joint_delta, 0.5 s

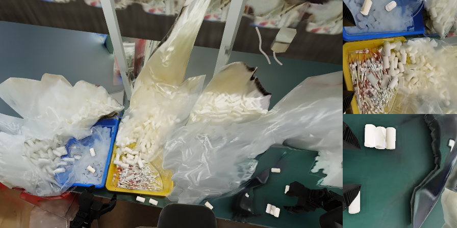R joints 67 -61 -53 -111 -7 11 71, 248 -505 39, 11 30 -95, 93 -36 -1, 55. L joints 58 10 45 -159 26 44 -30, 270 328 116, 79 -23 -56, -29 -96 -2, 94. Camera 22 35 1252, 49 1 -87, 2 -100 0

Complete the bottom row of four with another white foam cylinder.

R443386541603485517501501
